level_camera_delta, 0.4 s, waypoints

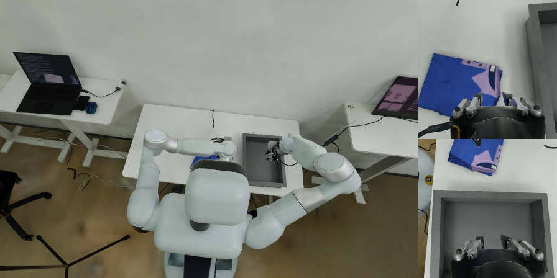R 378 1264 561, -18 96 19, 11 -17 98, 34. L 127 1319 561, 6 97 25, 99 -2 -14, 40. Camera 1466, 2 88 47, 100 -2 0

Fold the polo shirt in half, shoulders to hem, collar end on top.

R500500500500500500501 L439460495501512500501
